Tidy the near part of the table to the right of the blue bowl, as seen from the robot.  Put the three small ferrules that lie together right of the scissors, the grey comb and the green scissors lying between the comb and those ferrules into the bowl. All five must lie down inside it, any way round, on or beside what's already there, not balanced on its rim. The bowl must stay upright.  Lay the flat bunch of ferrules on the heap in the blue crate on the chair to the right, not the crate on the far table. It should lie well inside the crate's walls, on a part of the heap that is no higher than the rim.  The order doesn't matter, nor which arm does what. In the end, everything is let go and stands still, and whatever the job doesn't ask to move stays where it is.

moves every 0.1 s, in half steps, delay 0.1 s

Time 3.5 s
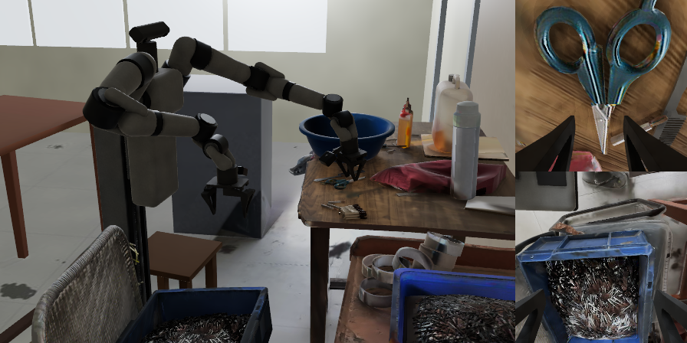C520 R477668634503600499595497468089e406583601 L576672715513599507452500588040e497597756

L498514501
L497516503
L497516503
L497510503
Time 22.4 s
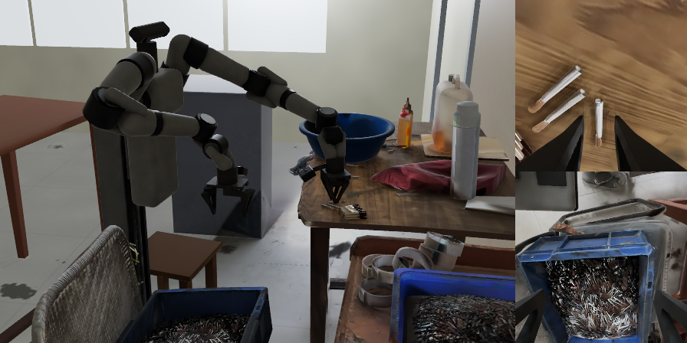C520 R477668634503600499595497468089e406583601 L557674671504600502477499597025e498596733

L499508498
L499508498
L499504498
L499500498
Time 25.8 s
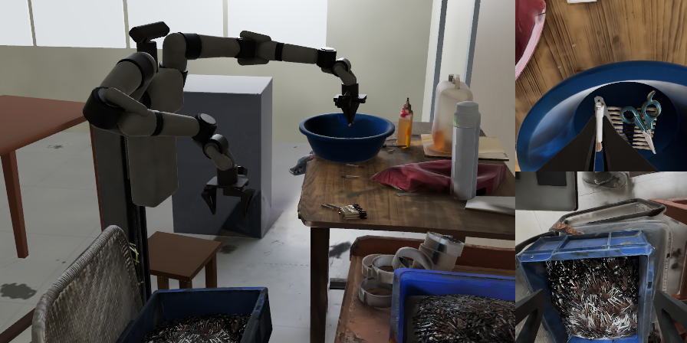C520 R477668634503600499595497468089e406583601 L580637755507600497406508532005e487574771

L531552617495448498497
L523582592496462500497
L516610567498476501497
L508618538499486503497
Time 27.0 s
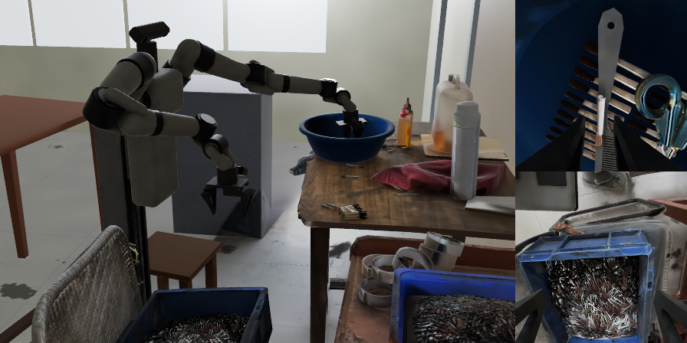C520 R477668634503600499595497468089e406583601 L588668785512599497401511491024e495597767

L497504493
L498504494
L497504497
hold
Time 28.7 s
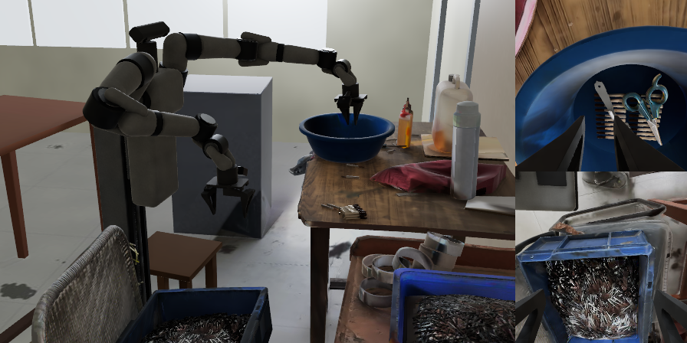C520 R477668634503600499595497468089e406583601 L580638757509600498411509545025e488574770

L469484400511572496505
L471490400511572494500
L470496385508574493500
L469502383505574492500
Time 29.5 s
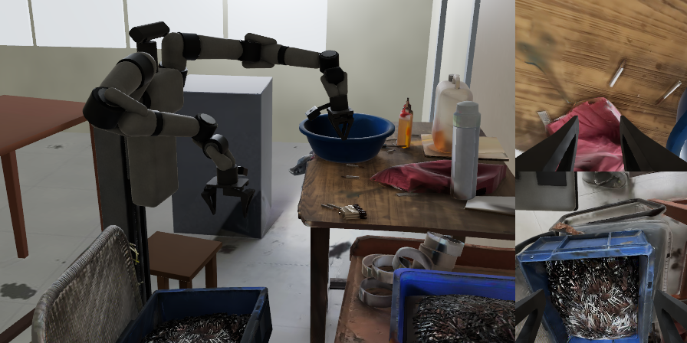C520 R477668634503600499595497468089e406583601 L568638716516599500489502599034e491574763

L459552372500560494500
L458558370498556494500
L458566375499548496500
L459572379499542496500
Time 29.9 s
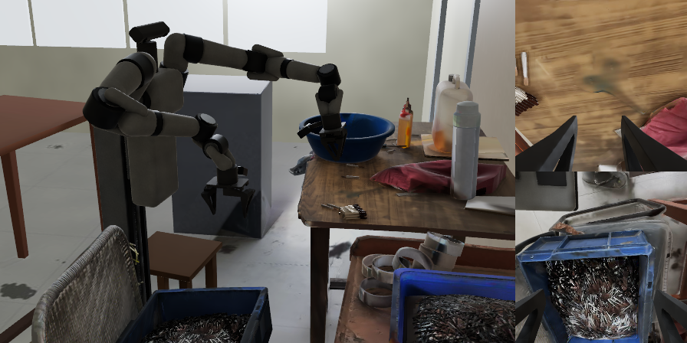C520 R477668634503600499595497468089e406583601 L561647691520598493533500594036e496582753

L461572389497536499500e513572433
L465570400498528501500
L473554429498518501500
L478540453498510501500
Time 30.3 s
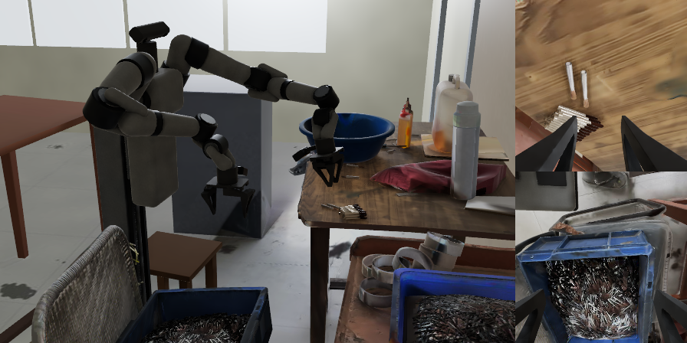C520 R477668634503600499595497468089e406583601 L553661667521597487557499582036e499595739

L492518479
L502504493
hold
hold
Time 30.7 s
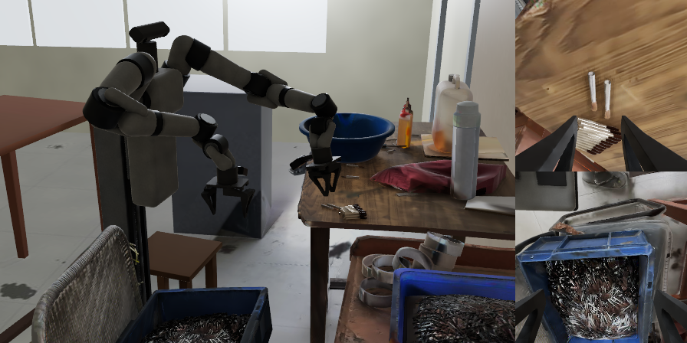C520 R477668634503600499595497468089e406583601 L551665663520597486560499580036e499599735

hold
hold
L504510499
L506520498
L505534496499498503500
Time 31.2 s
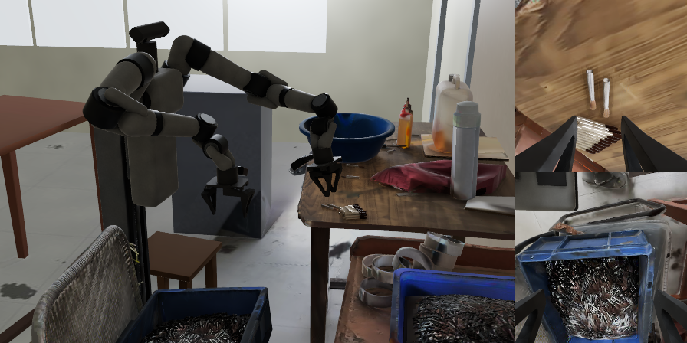C520 R477668634503600499595497468089e406583601 L552665663521597486560499580036e499600734

L502542495499496503500
L499536496
L499528496
L501516497
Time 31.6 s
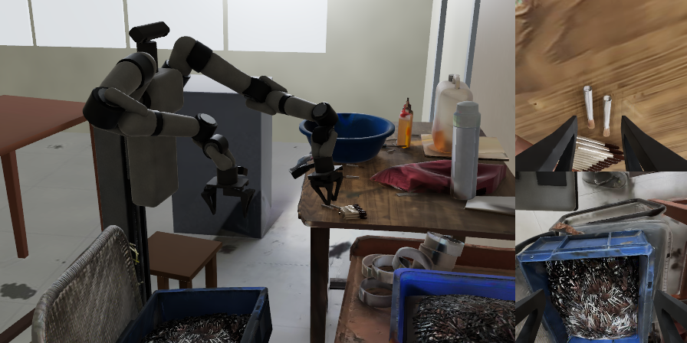C520 R477668634503600499595497468089e406583601 L553672663520597486559500581036e498603733

L501512497
L499508498
L499508498
L499508498
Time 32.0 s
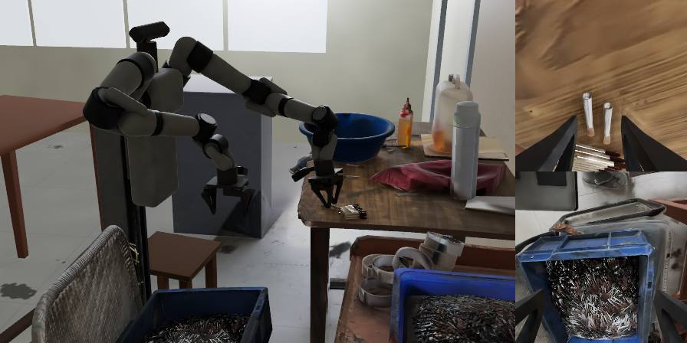C520 R477668634503600499595497468089e406583601 L553674663520597486559500581036e498604732

L499508498
L500504500
L500500500
L500500500500498500464e501490497
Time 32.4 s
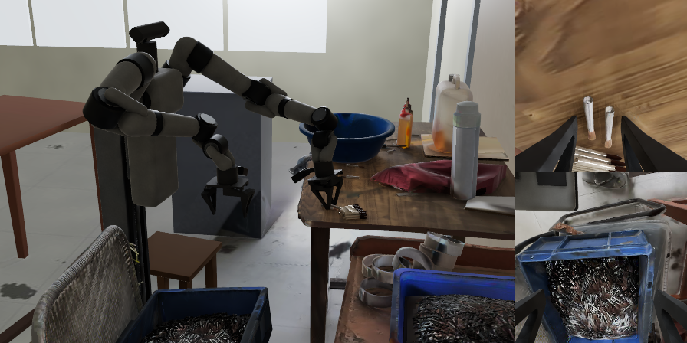C520 R477668634503600499595497468089e406583601 L553675662520597486559500581036e498605732

L500500500500498500464e501490497
L501500502500500500479
L501500502500500500491
L501500502501500502491
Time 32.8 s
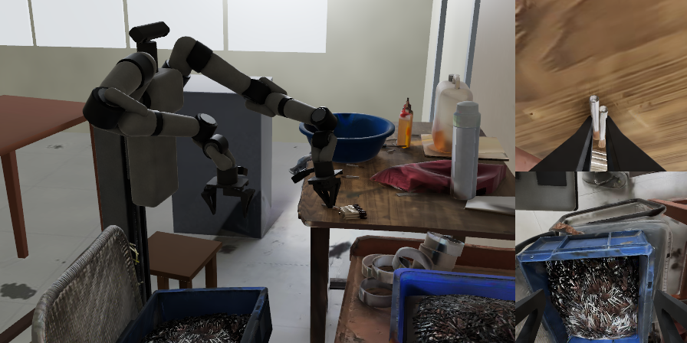C520 R477668634503600499595497468089e406583601 L553675662520597486559499581010e498604731

L501500502500500500491
hold
hold
hold
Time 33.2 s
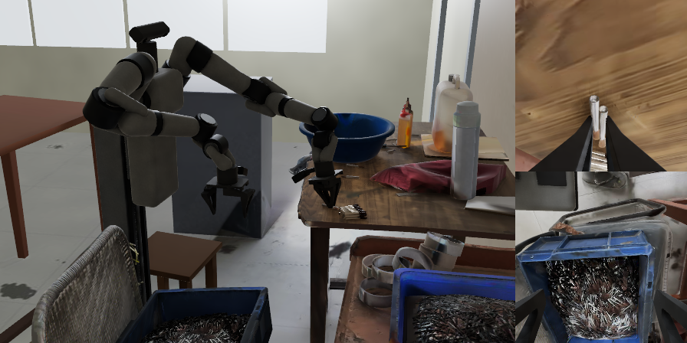C520 R477668634503600499595497468089e406583601 L553675662520597486558500581010e498603732

hold
L502482510500498500491
L505464519500496500491
L515436541500490500491
L519420557500486500491
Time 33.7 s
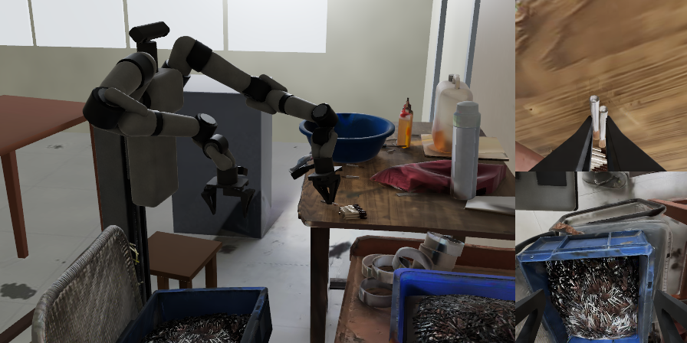C520 R477668634503600499595497468089e406583601 L553671665518597486557501582010e499601735

L527410578501482497491
L530406587501480497491
L531408600501472497491
L533412607499466498491
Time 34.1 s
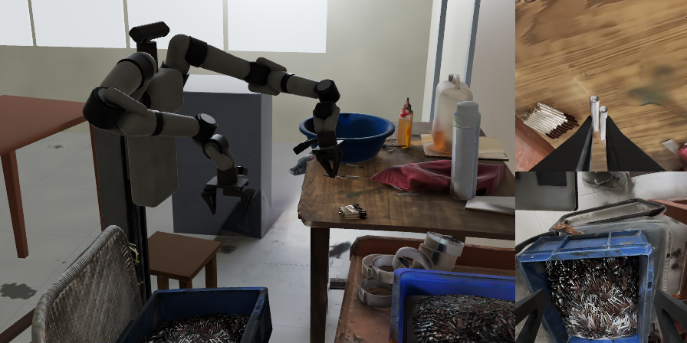C520 R477668634503600499595497468089e406583601 L556654680519597488546502589010e498590748

L534428620500456500491
L534442626500444500491
L531456629499438503491
L532464631498434501491
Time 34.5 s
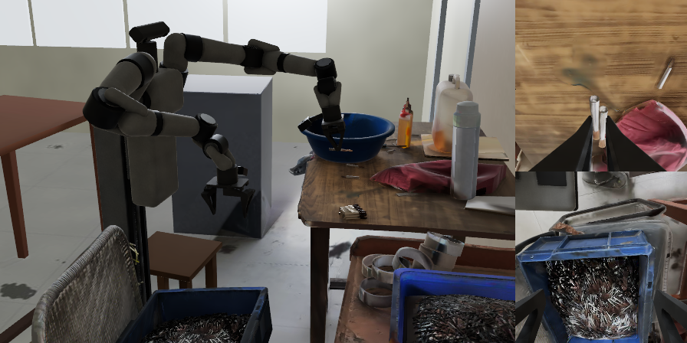C520 R477668634503600499595497468089e406583601 L563642703521598494513503599010e493578762

L532472631498428501491
L526480627496428501491
L526488621496428501491
L525492619496428501491
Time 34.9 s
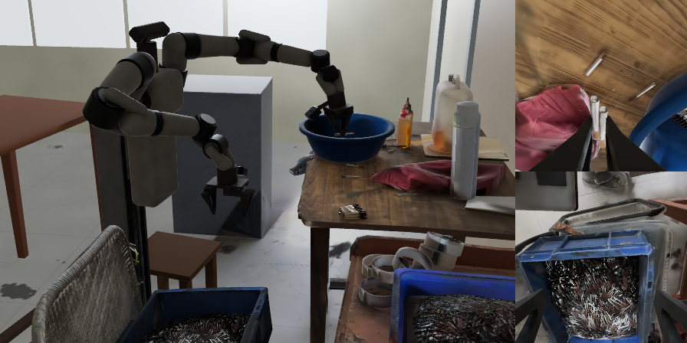C520 R477668634503600499595497468089e406583601 L568638726521598502468505595010e486573772

L524498617496428501491
L524500617496428500491
L524508621496428500491
L524516621496428501491
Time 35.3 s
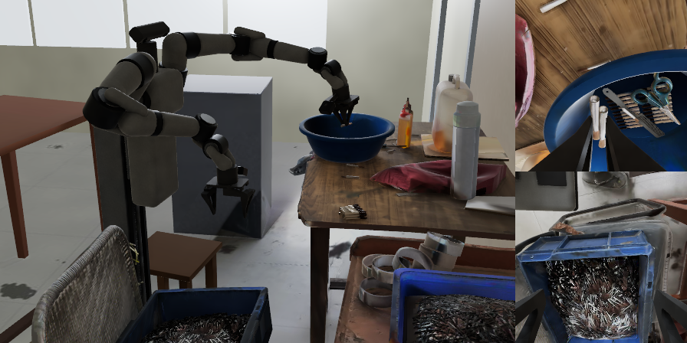C520 R477668634503600499595497468089e406583601 L575636753519598511421508561010e482571778

L523534619496428501491
L524542615496428500491
L519572587496444500491
L516598567496460500491
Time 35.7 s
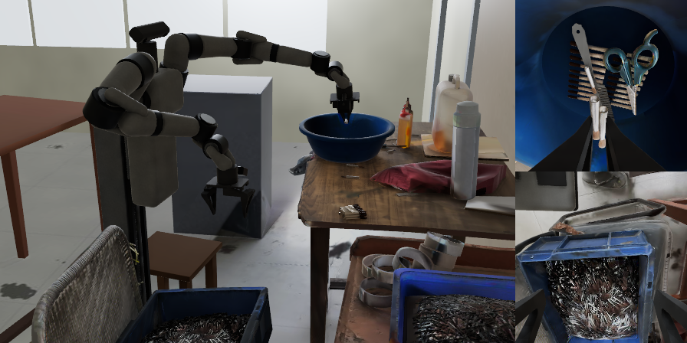C520 R477668634503600499595497468089e406583601 L579641777513598517402510519010e483574778

L512612543496476501491
L507608530498484501491
L506578511500492500491
L504556500
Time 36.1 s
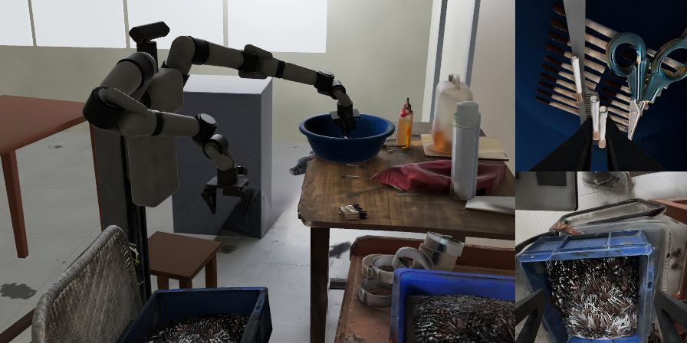C520 R477668634503600499595497468089e406583601 L581662790508598518401509495010e489585774

L506526493497500499515
L504508494499500498515
L505500496499500498512
L505498496
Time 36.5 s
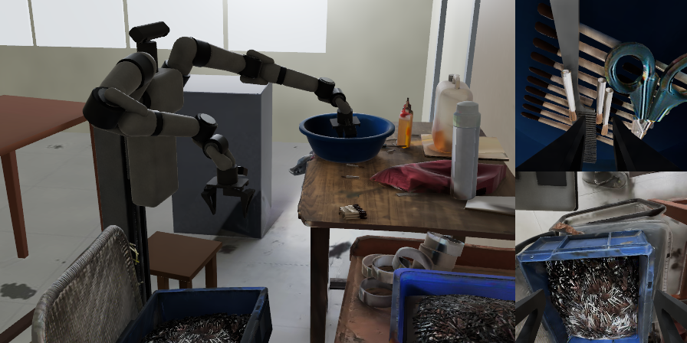C520 R477668634503600499595497468089e406583601 L581667790508598518401509494023e491589772

L504500494
L503500497
L503500497
hold
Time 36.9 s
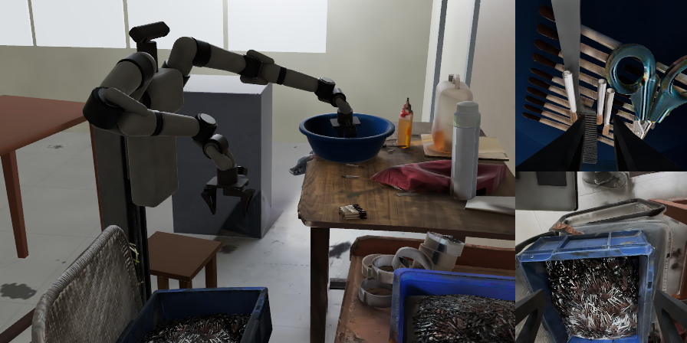C520 R477668634503600499595497468089e406583601 L581667790508598517401509494023e491589772

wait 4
R517488504509502497500 L499482498
R538478509517504494500 L497464499
R573466513528510490500 L487428499
R591464520538516488500 L480402497
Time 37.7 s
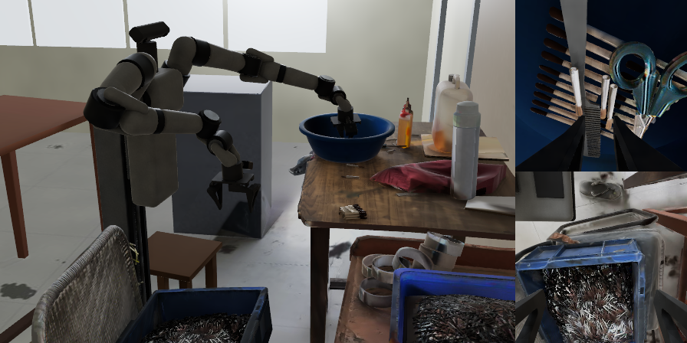C520 R483664635506600507593496465089e408583600 L582663789509598518401511495023e490586773

R613462528542522482500e544524498 L474392499
R618468537542526482500e556538502 L472398500
R631472537537532480500 L474428499
R638476538532536477500 L480454499
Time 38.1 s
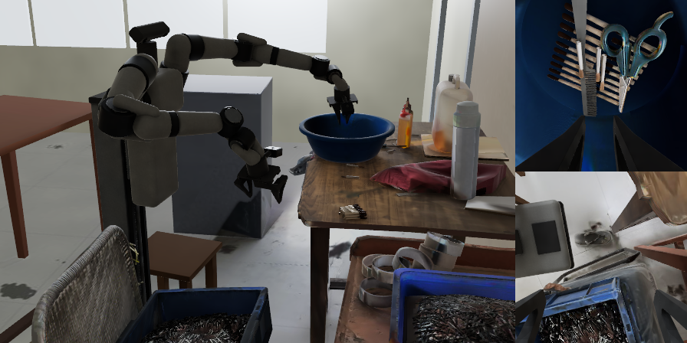C520 R507656639523592532585497447089e416590600 L578644787511598518401512495023e483575779

R628502540530540483500 L483484500
R624514541529542485500 L489498500
R627522542522548485500 L492502501
R631524541518552485500 L492502501
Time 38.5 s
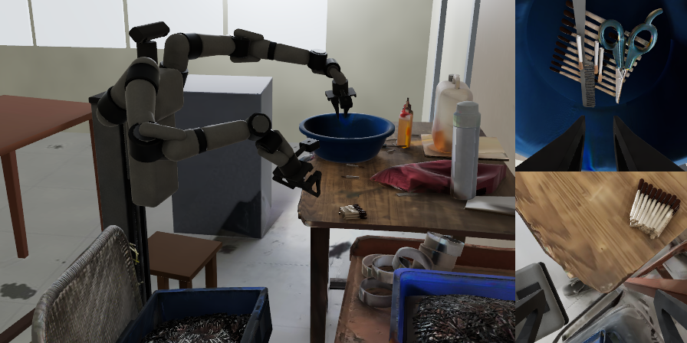C520 R535655644547580536564497423089e431607606 L576640787511598518401512495023e481573780

R616530547515546488500 L492502501
R602534543512544491500 L492502501
R574526532507534495500 L496502500
R550518526505522496500
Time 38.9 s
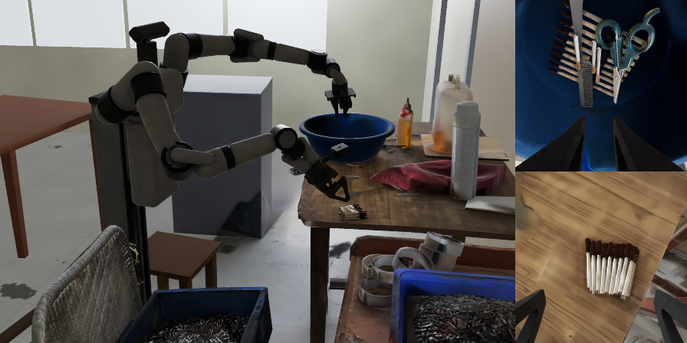C520 R556659649564573524537499407089e446623620 L576640788510598518401511494023e481572780

R526508512501510497500
R507504497
R503500497
R502500495
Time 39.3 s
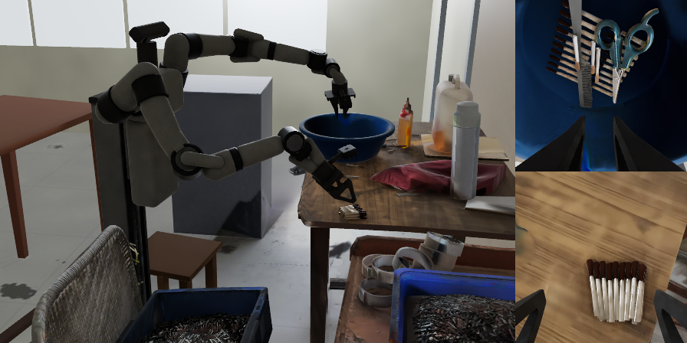C520 R563662653566572520529501404089e451626627 L576640788510598518401511494023e481572780

R502500495
R502500495
R500500496
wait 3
R509510497
R518520491
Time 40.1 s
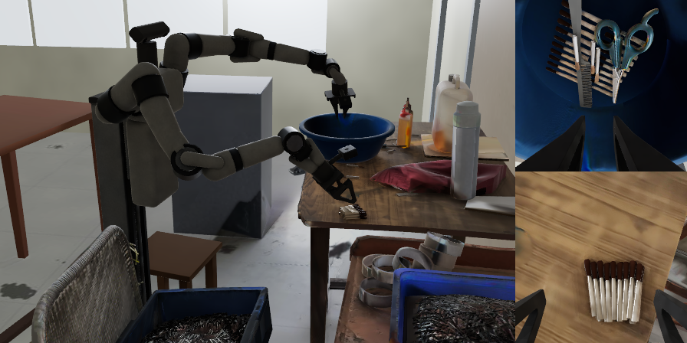C520 R563662652567572519528500404089e451626627 L576640788510598518401511494023e481572780

R519538489
R526538495
R516532503
R503528509
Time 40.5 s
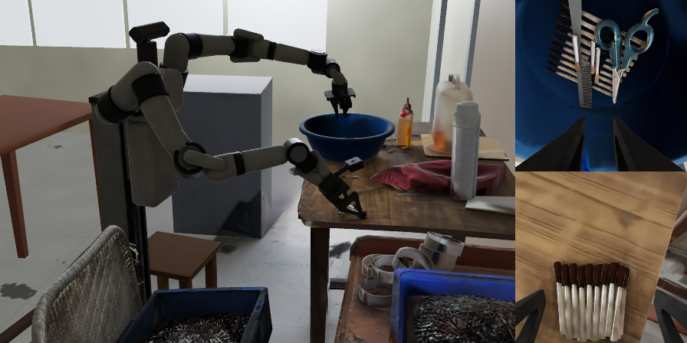C520 R567669647567572517526500403089e453626629 L576640788510598518401511494023e481572780

R500520511
R500520511
R497518510
R496512508
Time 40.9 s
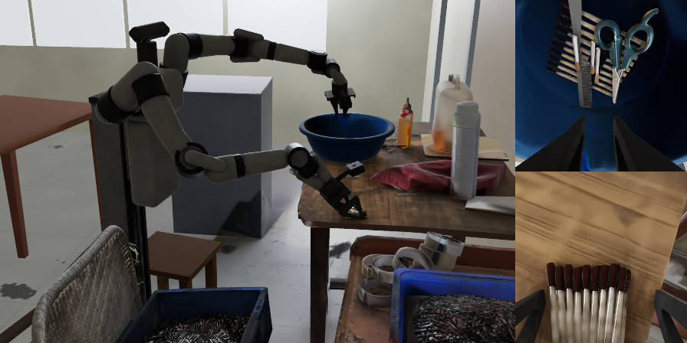C520 R568673647567572517526499403089e453626630 L576640788510598518401511494023e481572780

R497506510503498501460
R497506510503498501460
R497504510503498501460
R498502507503498501460
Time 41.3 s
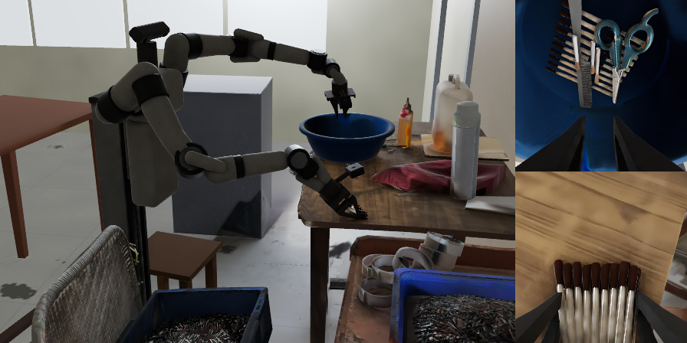C520 R568674648567572518526499403055e453626630 L576640788510598518401511494023e481572780

R498502507501498502460
R498502507501498502460
R498502505
R499502503
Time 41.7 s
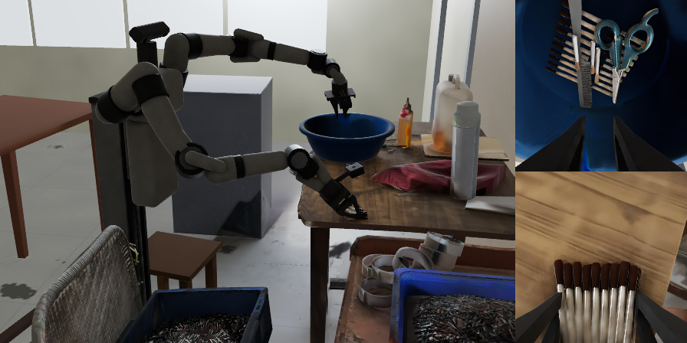C520 R568674648567572518526500404055e453626630 L576640788510598518401511494023e481572780

hold
hold
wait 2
R494482496
R486464490
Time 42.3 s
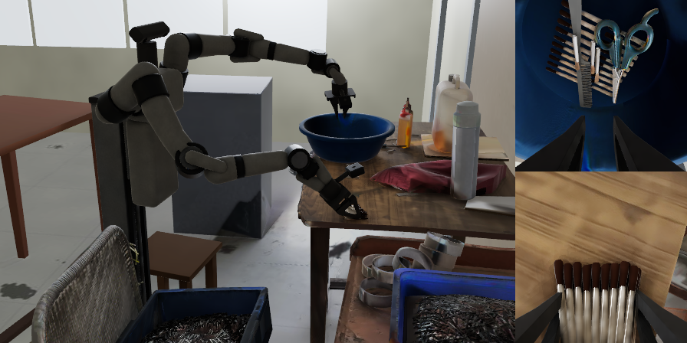C520 R568674648567572519527500404055e453626630 L576640788510598518401511494023e481572780

R459442470500496500490
R436434443498494501490
R409456416493478509490
R392476410490462514490
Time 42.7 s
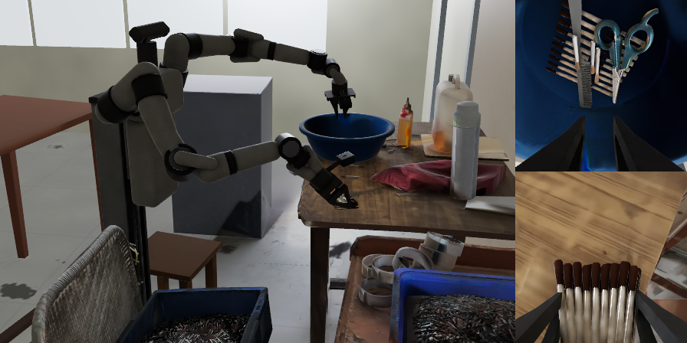C520 R558664645564573525535502406055e446623620 L576640788510598518401511494023e481572780

R384486407487454516490
R389482409483450513490
R390486411481448511490
R389488413481448511490
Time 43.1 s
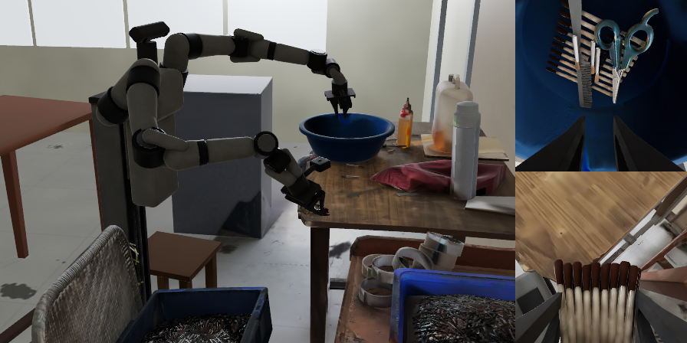C520 R534663630542582539565503424055e429607604 L576640788510598518401511494023e481572780

R388498416482450509490
R389504420483454506490
R386518423485462506490
R386528429487466505490
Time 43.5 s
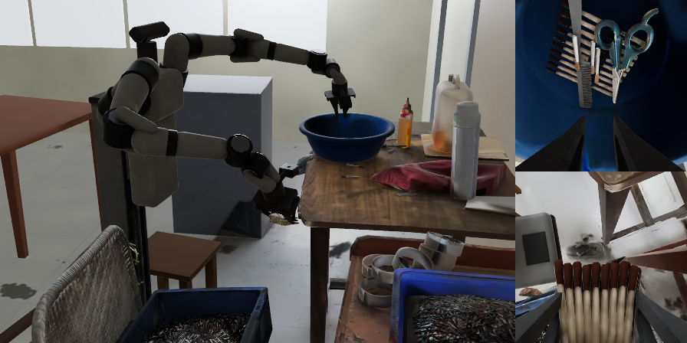C520 R511664614523588541587500451055e414594599 L576640788510598518401511494023e481572780

R384546434491474503490
R387554437494482502490
R392564440498492501490
R399570440502498499490
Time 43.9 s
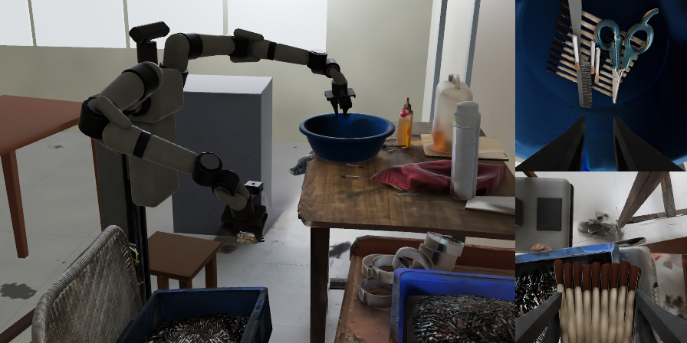C520 R489673603513590541595500468055e402588598 L576640788510598518401511494023e481572780

R404584442504500499490
R410590448
R426604461504502499490
R438612472507502497490
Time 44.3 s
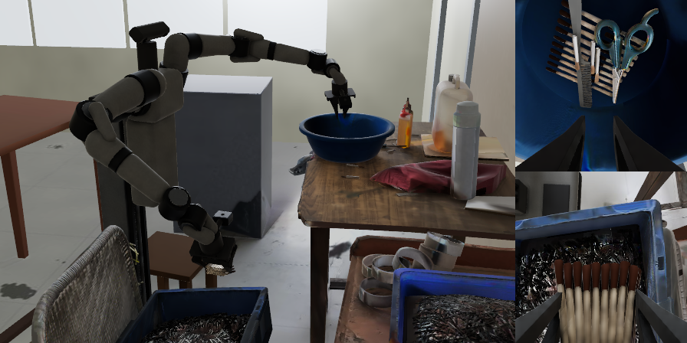C520 R470690592513589543595501469055e398592598 L576640788510598518401511494023e481572780

R465622485509500495490
R490624502509498495490
R502610510509500495490
R503596514507500495490
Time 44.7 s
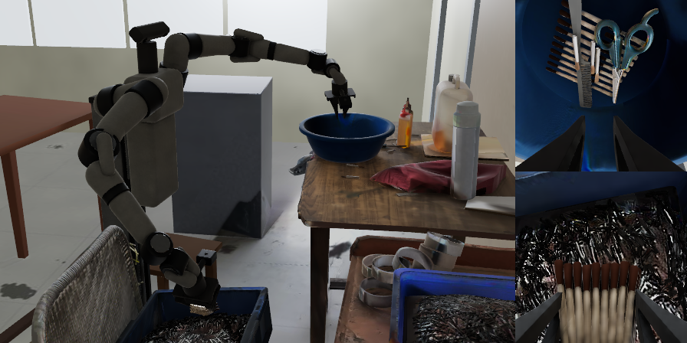C520 R461714586515587546595501468055e402610599 L576640788510598518401511494023e481572780

R502570510
R505550509
R507522506503500497524
R505506502502500499524
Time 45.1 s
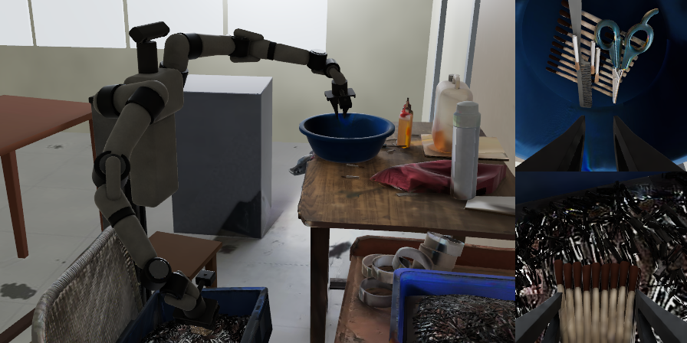C520 R461727588516586548595501468055e406624603 L576640788510598518401511494023e481572780

R503500501500500500521
R505496496499500498505
R507496495
R507496497
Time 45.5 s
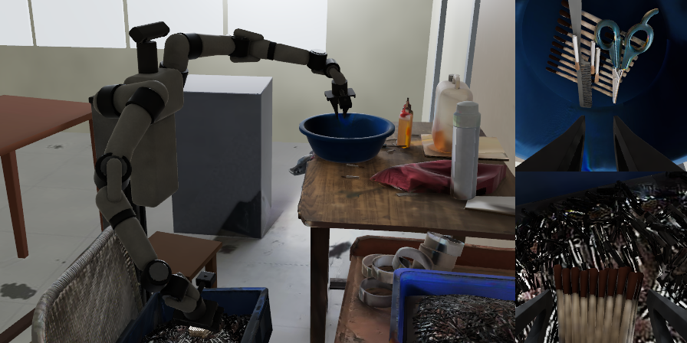C520 R461728588515586549595502468077e407625604 L576640788510598518401511494023e481572780

hold
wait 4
R499482496
R499464492
R500430483
